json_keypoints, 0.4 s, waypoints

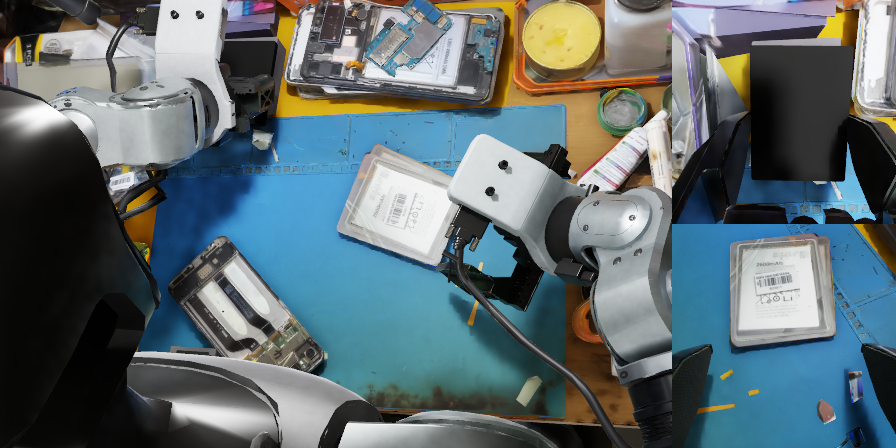R 212 -101 35, 24 73 -64, 93 -36 -6, 82. L 321 114 39, 56 3 -83, -1 -100 -4, 53. Camera 5 -201 729, 26 28 -92, 13 -96 -26
{"right": {"points": [183.2, -188.1, 112.1, 164.6, -82.3, 38.2, 259.2, -119.2, 31.6]}, "left": {"points": [253.2, 110.9, 137.8, 320.5, 78.0, 37.3, 320.9, 150.7, 40.0]}}

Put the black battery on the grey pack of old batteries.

{"right": {"points": [183.9, -184.5, 110.9, 166.3, -78.4, 37.2, 261.1, -115.1, 32.0]}, "left": {"points": [254.0, 109.7, 135.3, 322.1, 80.8, 36.0, 323.0, 142.3, 37.8]}}
